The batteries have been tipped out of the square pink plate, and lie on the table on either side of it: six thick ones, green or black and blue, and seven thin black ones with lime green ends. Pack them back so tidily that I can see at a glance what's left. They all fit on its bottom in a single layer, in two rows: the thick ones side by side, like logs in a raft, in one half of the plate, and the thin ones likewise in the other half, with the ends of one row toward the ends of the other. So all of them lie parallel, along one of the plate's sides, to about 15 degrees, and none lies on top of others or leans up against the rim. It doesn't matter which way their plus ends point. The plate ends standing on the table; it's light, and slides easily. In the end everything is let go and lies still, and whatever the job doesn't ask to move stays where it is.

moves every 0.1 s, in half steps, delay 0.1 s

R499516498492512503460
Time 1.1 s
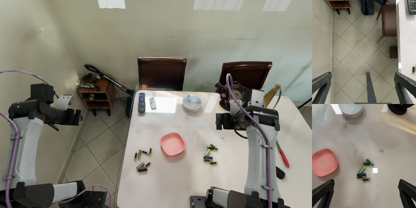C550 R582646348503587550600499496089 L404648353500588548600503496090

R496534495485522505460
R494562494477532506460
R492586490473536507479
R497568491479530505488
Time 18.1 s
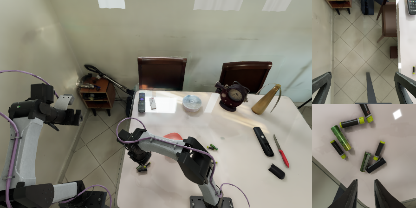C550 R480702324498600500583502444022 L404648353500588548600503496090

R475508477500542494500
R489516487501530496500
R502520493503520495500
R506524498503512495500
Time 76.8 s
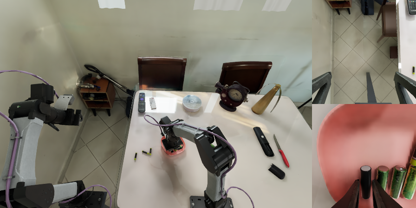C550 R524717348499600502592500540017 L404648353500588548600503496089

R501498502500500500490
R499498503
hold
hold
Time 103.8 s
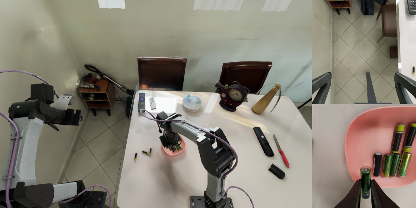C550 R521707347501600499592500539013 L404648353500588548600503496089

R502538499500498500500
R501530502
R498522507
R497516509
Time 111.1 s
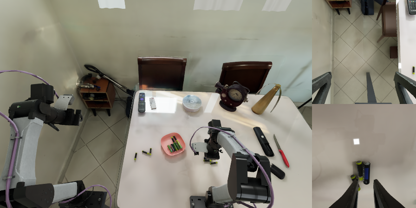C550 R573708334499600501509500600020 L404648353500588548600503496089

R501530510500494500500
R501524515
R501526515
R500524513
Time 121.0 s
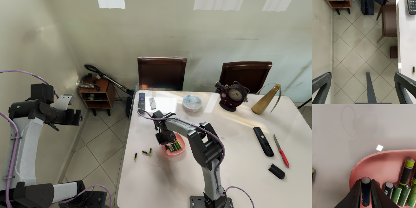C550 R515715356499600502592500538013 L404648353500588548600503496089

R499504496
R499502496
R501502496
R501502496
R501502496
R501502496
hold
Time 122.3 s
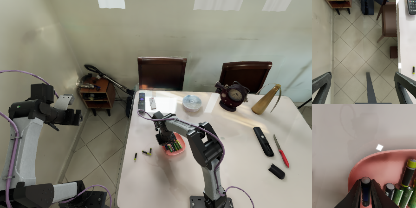C550 R515716355499600502592500538013 L404648353500588548600503496089

R511504507
R513502508
R513502506
R513502506
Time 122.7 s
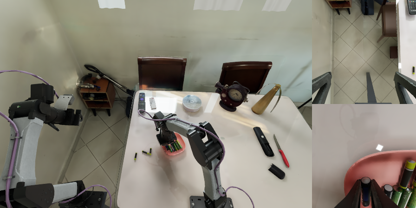C550 R516717356499600502592500538013 L404648353500588548600503496089

R508500506
R506500504
R505500503
R503498503
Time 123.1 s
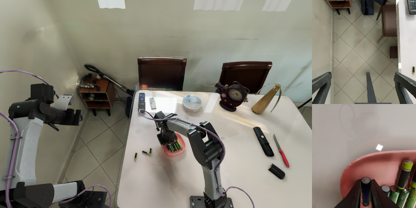C550 R517717356499600502592500538013 L404648353500588548600503496089

R503498503
R503498503
R503498503
hold
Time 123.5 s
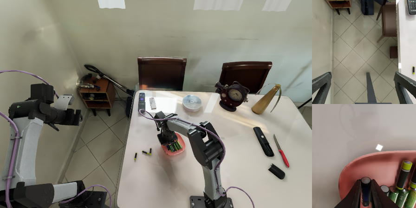C550 R517717356499600502592500539013 L404648353500588548600503496089

hold
hold
hold
R500498500502500499514
R501498502502500499505
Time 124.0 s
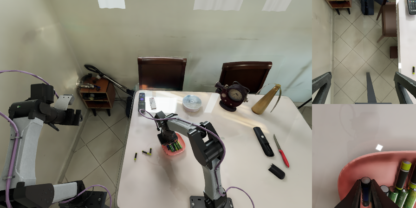C550 R518717356499600502592500539015 L404648353500588548600503496089

hold
hold
hold
hold
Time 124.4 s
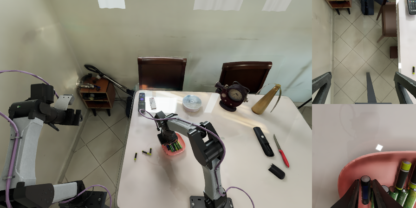C550 R518717356499600502592500539018 L404648353500588548600503496089

hold
R495480504503500503500
R492462509506500504500
R494446508506500504500
R494430508506500504500
R496446527503502503500
R501470540
R506494542497504499500
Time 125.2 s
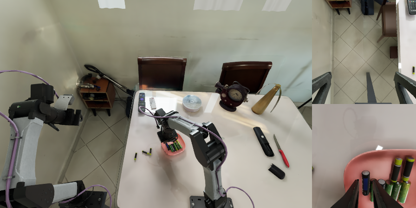C550 R517711359498600504592501539018 L404648353500588548600503496089

R508512529494502496500
R505528509492500494492
R501528497492498496492
R499520498495498497495
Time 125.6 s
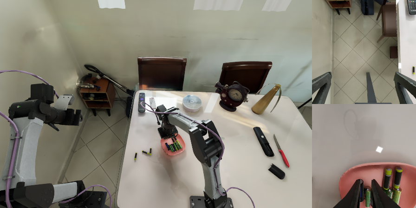C550 R518712363498600504593501537015 L404648353500588548600503496089

R495520497
R492524496
R490526495497496499500
R487528494
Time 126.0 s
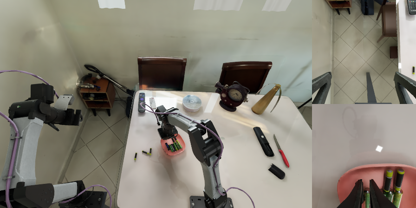C550 R518713363498600503593500537010 L404648353500588548600503496089

R491524492
R491524492
R493522492
R493520492
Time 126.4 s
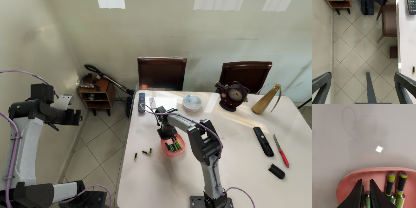C550 R517715363498600503593500537010 L404648353500588548600503496089

R493520492
R494516494
R493516492
R495516491
R495516491
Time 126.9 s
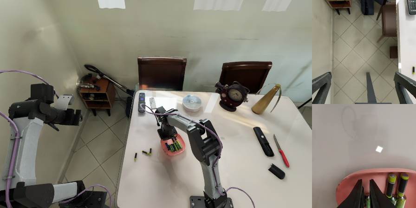C550 R517715363498600503593500537010 L404648353500588548600503496089

R496514493
R498508494
hold
hold
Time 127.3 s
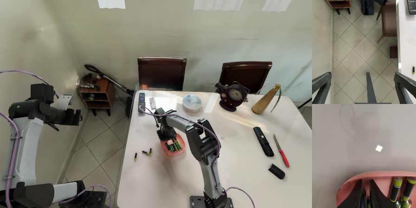C550 R517718362499600502592500538010 L404648353500588548600503496089

hold
R501490497503500501500
R501482496505500503500
R503480491506500504500
R502476493508500504500
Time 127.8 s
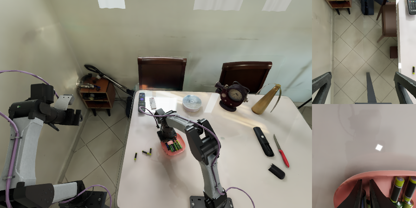C550 R517719361500600501592500538010 L404648353500588548600503496089

R501474491508500504500
R500474494508500504500
R501474491506500504500
R501474491506500504500
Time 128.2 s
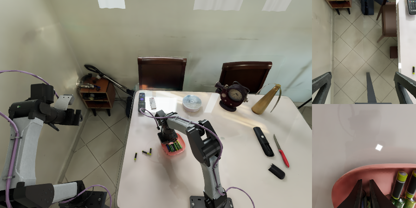C550 R518719359499600501592500539010 L404648353500588548600503496089

R502478493505500503500
R503484495
R501488496503500501500
R501490496
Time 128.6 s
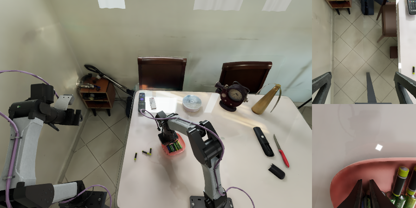C550 R519719358499600501592500539010 L404648353500588548600503496089

R501490496
R503490495
R501490496
R501488496
R501488496
R503490495
R501490496
R501490496
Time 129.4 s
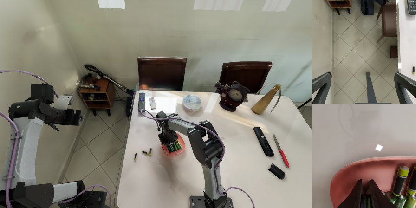C550 R519719357499600502592500539010 L404648353500588548600503496089

R500490500
R500490500
R501490502
R499492503
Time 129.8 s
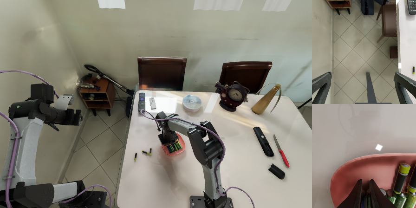C550 R519718357499600501592500539010 L404648353500588548600503496089

R499494503
R499498504
R499498504
R499498504
R499498504
R499498504
R499498504
R497498505
R499498504
R499498503
R497498503
R497498503
R499498503
R494480508503500503500
R492462513506502504500
R493432511506500504500
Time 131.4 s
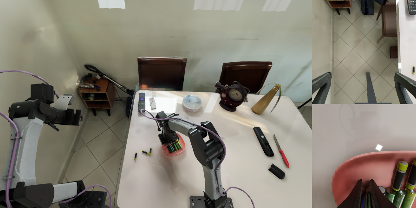C550 R519717357499600502592500539010 L404648353500588548600503496089

R497412503
R506436492497500499500
R513472481492500494500
R515504476487500492500
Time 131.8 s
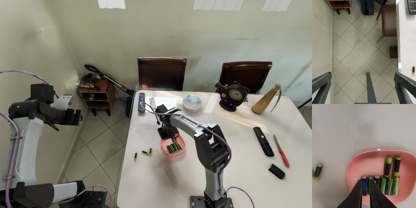C550 R517705360495600508592501539010 L404648353500588548600503496089

R514516478487500492500
R508516487492500494500
R506516492494500496500
R503514495495500497500
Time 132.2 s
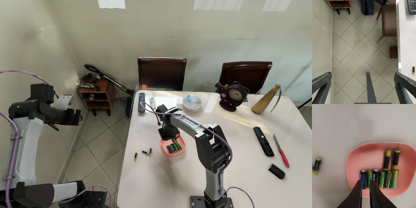C550 R518704358497600504592501539010 L404648353500588548600503496089

R504514494495500497500
R503514495
R503514495
R501514497
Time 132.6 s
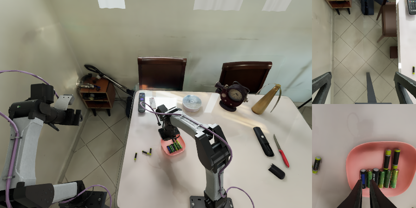C550 R518704357498600504592501539010 L404648353500588548600503496089

R501510497
R501506497
hold
hold
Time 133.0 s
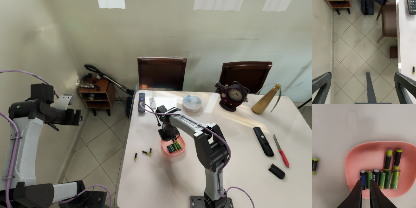C550 R519705357499600502592500539010 L404648353500588548600503496089

hold
R480486490500510500517
R458472482500520500517
R433472472500526500509
R416476469501526502500
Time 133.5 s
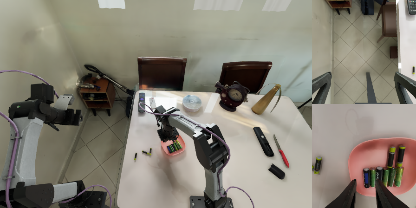C550 R516704355499600502594500535026 L404648353500588548600503496089

R421490467498526501500
R427498466497528499500
R425498466497530499500
R427494470500528500500
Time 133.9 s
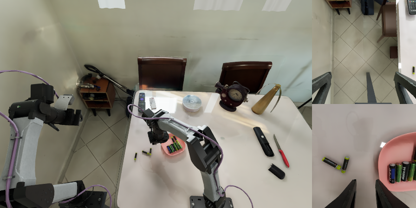C550 R504703351499600502596500527026 L404648353500588548600503496089

R422492469501528502500
R421492467501530502500
R426494468498530501500
R423494465498530501500
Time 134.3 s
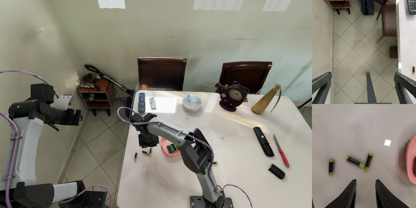C550 R490702345499600502599501515026 L404648353500588548600503496089

R425496464498530501500
R429496465498528501500
R439498468497528499500
R451500472497528499500
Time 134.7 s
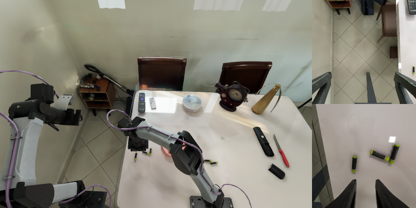C550 R477703339498600502600502503026 L404648353500588548600503496089

R461502477497526499500
R478502484499520498500
R489508491499514498500
R497514497499508498500
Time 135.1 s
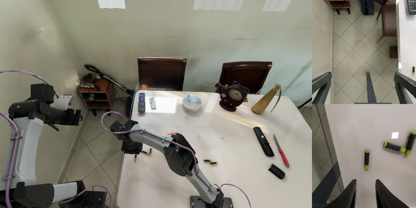C550 R472703336499600502600501494026 L404648353500588548600503496089

R498518501
R498522501
R502524506
R505524509500504500500
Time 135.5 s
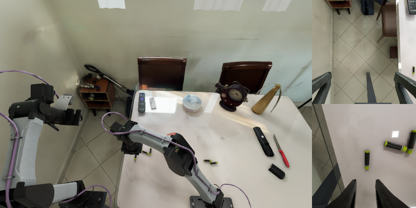C550 R471705336499600502600501491026 L404648353500588548600503496089

R504522513
R504518511
R502512512
R501510510
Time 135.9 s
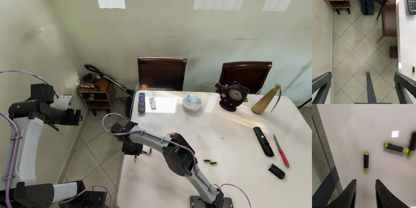C550 R472707336499600502600501490026 L404648353500588548600503496089

R501508508
R500508506
R502508506
R502508506
R503506503
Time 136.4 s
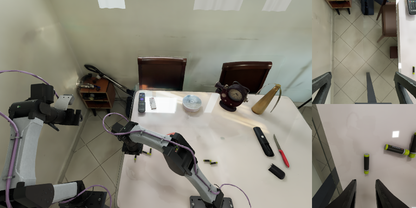C550 R472707337499600502599501490026 L404648353500588548600503496089

R501504502
hold
hold
hold
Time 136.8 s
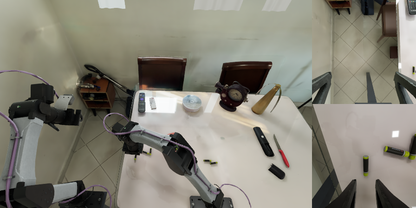C550 R472708337499600502599501489026 L404648353500588548600503496089

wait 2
R499516498
R499530498
R499540498
R497530499
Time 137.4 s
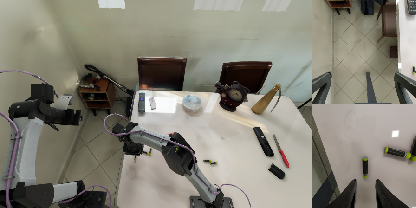C550 R472710337499600502599501489026 L404648353500588548600503496089

R494524502
R494520502
R496520499
R497522499
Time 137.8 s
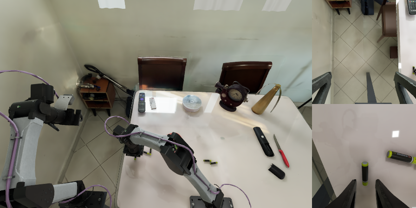C550 R472714337499600502599501489026 L404648353500588548600503496089

R497516499
R497516499
R497518499
R499518498
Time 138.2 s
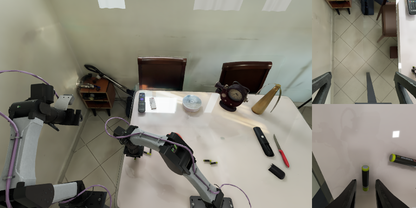C550 R472717337499600502599501489026 L404648353500588548600503496089

R499514498
R499508498
R499504498
R499504498
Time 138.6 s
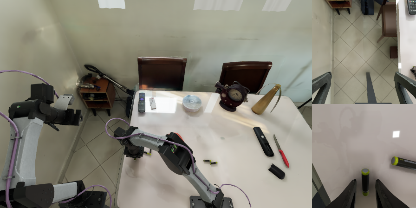C550 R472718337499600502599501489026 L404648353500588548600503496089

hold
hold
hold
R499500498499500498481
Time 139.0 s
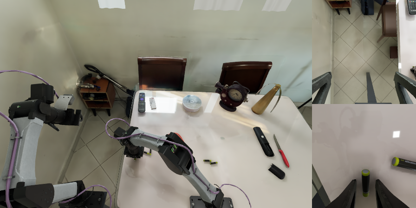C550 R472719337499600502599501489026 L404648353500588548600503496089

R499500498499500498481
R500500500500500500491
hold
hold
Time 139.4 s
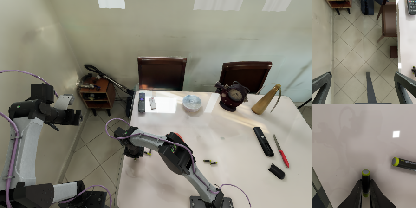C550 R472719337499600502599501489009 L404648353500588548600503496089

hold
R496474501503500501500
R493450504503500503500
R490426508504502507500
R487406511508502510500
R519412513504492505500
R552418516499482498500
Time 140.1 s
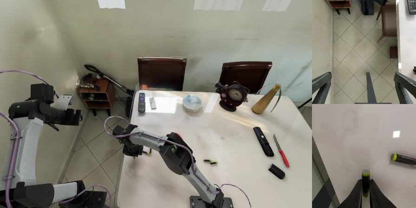C550 R471714338499600502599501489009 L404648353500588548600503496089

R554426516499482498500
R568432528503480501500
R576442531503478503500
R584446535503474503500
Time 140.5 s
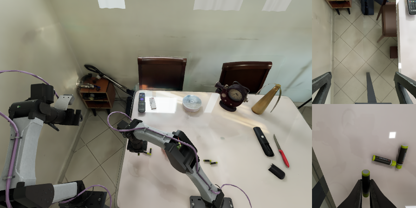C550 R479709341502600500600498495009 L404648353500588548600503496089

R555448530506478506500
R553452533507478508500
R559456531507474508500
R572456537507472508500
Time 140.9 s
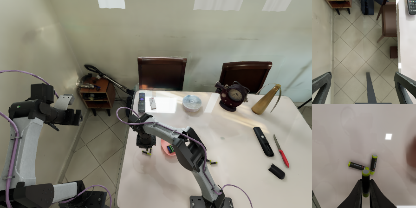C550 R490707345503600498600497503009 L404648353500588548600503496089

R552456535510478509500
R551458540510478509500
R553462539510474509500
R567466541509472508500
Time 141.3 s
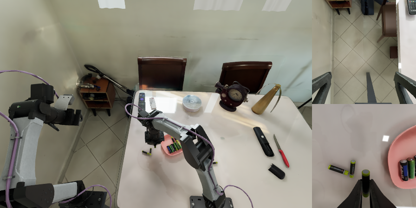C550 R501705350502600498599498512009 L404648353500588548600503496089

R577466548509472508500
R580464549511472509500
R570464546511470509500
R547464533511474509500
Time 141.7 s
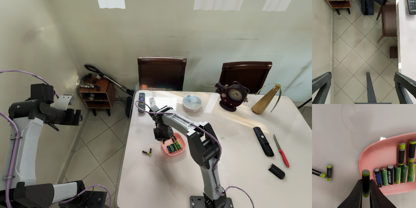C550 R514705356502600497598499521009 L404648353500588548600503496089

R537468530511472507500
R532472525511472507500
R533474523511474507500
R529474522511478507500
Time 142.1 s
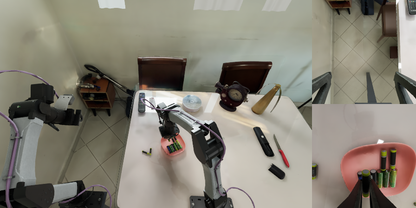C550 R521706360501600497595500531009 L404648353500588548600503496089

R517478518513484506500
R504482513513488506500
R499486509513492506500
R498486511512494504500
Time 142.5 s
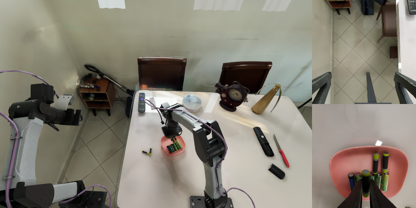C550 R524707361501600497593500536009 L404648353500588548600503496089

R498482511512496504500
R498484511512498504500
R499488509510498505500
R499486509510498505500
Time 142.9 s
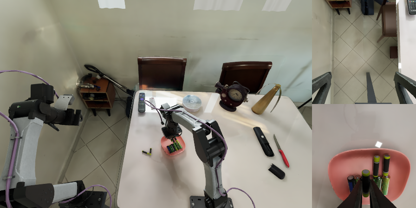C550 R524709361500600498593500537009 L404648353500588548600503496089

R499482509510498505500
R499478511510498505500
R499478509508498504500
R499476509508498504500
